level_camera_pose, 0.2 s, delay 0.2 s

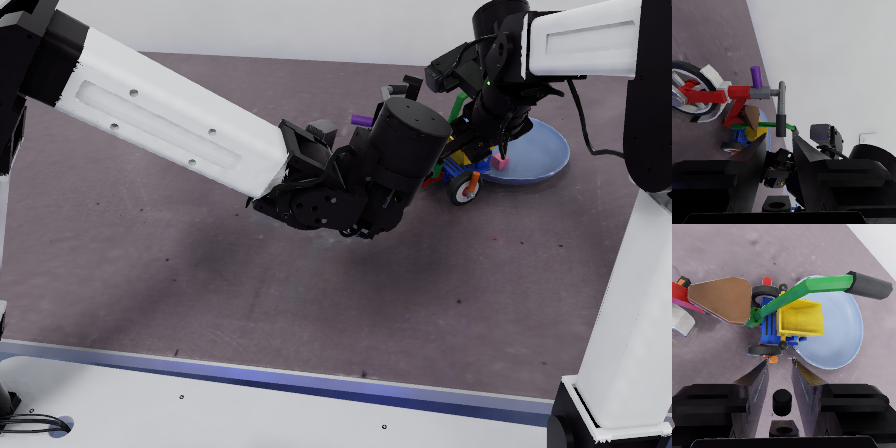R 191 436 649, 3 83 56, 85 -31 42, 21. L 74 363 573, 23 20 95, 25 -96 14, 26. Camera 550, -1 66 75, 100 1 0
R548609412503583556585469542021 L518591393523520595525404514026

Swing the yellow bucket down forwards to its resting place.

R548607411503583556586469541022 L518590392523520595524404515027
